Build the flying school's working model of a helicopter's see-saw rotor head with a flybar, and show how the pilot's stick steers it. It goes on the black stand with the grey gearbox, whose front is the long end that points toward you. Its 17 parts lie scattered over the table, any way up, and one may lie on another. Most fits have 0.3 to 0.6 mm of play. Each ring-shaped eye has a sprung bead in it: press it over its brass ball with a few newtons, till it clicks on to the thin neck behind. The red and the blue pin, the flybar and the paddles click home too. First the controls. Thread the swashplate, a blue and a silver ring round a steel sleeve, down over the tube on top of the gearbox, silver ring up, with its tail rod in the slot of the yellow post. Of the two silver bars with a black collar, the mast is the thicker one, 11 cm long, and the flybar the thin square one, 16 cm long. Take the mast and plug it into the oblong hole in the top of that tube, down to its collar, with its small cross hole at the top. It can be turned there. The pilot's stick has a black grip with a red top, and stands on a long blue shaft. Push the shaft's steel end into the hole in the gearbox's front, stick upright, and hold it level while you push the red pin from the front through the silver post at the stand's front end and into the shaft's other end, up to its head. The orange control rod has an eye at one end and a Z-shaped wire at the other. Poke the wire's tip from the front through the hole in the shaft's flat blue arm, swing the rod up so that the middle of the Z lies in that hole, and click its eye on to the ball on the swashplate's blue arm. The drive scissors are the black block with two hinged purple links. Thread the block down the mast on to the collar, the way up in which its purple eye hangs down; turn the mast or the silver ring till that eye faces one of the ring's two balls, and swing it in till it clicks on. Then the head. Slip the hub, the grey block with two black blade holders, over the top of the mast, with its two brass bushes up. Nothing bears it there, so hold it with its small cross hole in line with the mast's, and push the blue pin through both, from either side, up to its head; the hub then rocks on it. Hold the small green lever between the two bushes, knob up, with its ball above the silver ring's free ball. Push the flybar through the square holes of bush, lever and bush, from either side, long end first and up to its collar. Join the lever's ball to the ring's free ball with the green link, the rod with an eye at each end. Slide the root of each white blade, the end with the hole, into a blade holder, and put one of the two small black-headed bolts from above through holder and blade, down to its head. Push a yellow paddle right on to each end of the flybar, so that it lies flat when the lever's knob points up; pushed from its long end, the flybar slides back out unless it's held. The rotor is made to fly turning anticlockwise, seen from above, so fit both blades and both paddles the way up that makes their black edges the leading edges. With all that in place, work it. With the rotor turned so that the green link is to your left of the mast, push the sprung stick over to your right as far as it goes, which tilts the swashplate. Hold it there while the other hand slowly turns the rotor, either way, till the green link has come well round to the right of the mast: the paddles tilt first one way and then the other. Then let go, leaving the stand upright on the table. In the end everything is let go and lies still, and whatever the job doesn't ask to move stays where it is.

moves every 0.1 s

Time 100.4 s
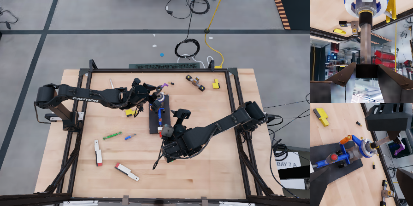C566 R508702322462553576534431564078 L497703358567549556436498577024

L500506500
L500505500
hold
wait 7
L500501500
L501503499
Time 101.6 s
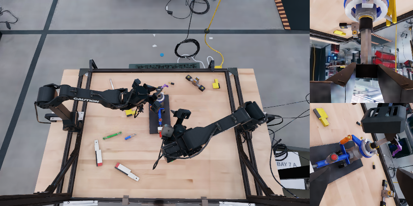C566 R508702322462553576534431564078 L497705358566549556437498577024

L501507500499500501490
L500510500
L500512500
L500513500
L500513500
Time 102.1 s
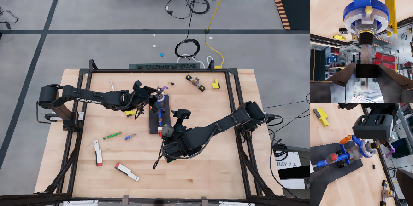C566 R508702322462553576534431564078 L497710358566550556437497577024

L500511500
L500508500
L500507500
L501505499
L501505500
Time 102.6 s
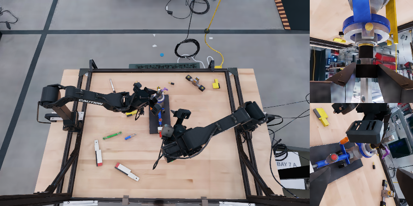C566 R508702322462553576534431564078 L497714358566550556437497577024

L500505500
L500504500
L500503499
L500503500
L500502500
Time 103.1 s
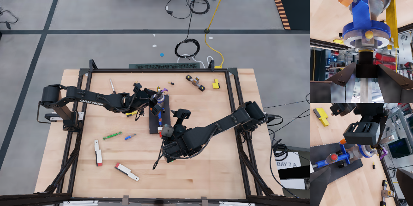C566 R508702322462553576534431564078 L497716358566550556437497577024

hold
hold
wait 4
L500500500499500500517
L500500499499500500517
L500501500500500500515
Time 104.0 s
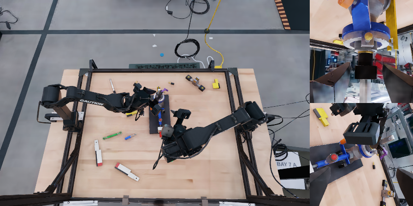C566 R508702322462553576534431564078 L497716358566551555437498577038

hold
hold
hold
hold
R500504504498500497494 L497497497
R501509509495500494494 L493495494
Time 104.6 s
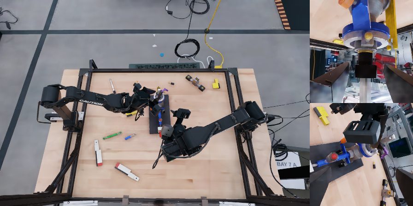C566 R508703323464555575532432566075 L496715358566551556437498577040

R503518519490499488489 L489491490
R505524525485497484493 L485489488
R506527528481494482490 L486491490497499499507
R506527526479492482493 L489494494495498497507
R506524525477490486489 L491500500489497492511
